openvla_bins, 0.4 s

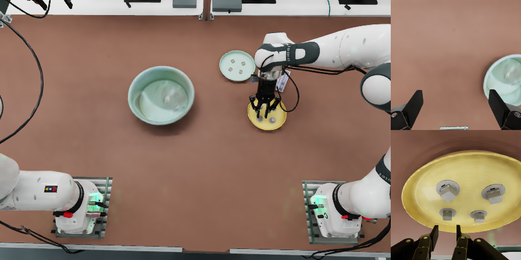R 308 -68 1076, -1 88 47, 100 3 -2, 34. L -475 -425 813, 6 31 95, 100 -2 -5, 89. Camera 1038, -1 -33 -94

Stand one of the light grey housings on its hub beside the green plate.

129 131 135 128 128 128 97 128 128 128 128 128 128 255
